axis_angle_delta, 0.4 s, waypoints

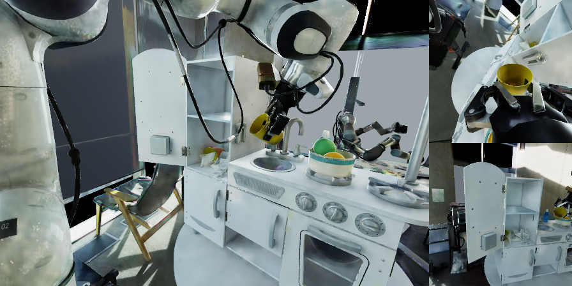R 523 -213 592, 26 44 -86, 85 31 42, 71. Camera -84 -362 699, 85 46 -24, 48 -87 3

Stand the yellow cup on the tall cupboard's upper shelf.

position: -3.8 7.9 3.1; rotation: 0.64 0.01 -0.76 27.4; gripper: 3.1
